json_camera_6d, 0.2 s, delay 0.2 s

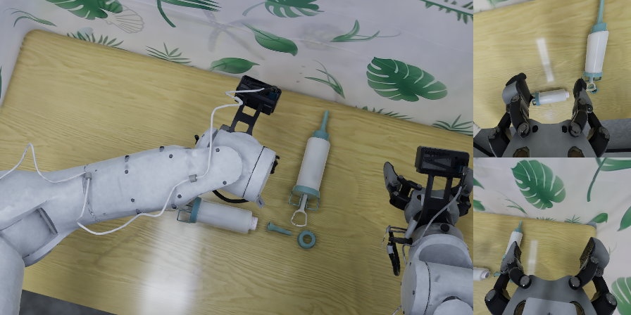R 307 17 994, 12 -69 72, 99 12 -5, 120. L 20 -11 1071, 11 -9 99, 93 37 -7, 84. Camera 1170, 0 -18 -98
{"right": {"position": [0.307, 0.017, 0.994], "rotation": [0.057, -0.714, -0.698, 0.991, 0.123, -0.045], "gripper": 0.120}, "left": {"position": [0.020, -0.011, 1.071], "rotation": [0.361, -0.925, -0.120, 0.926, 0.371, -0.067], "gripper": 0.084}}

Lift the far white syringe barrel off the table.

{"right": {"position": [0.307, 0.017, 0.994], "rotation": [0.057, -0.714, -0.698, 0.991, 0.123, -0.045], "gripper": 0.120}, "left": {"position": [0.118, 0.007, 1.094], "rotation": [0.273, -0.943, -0.189, 0.957, 0.286, -0.045], "gripper": 0.084}}
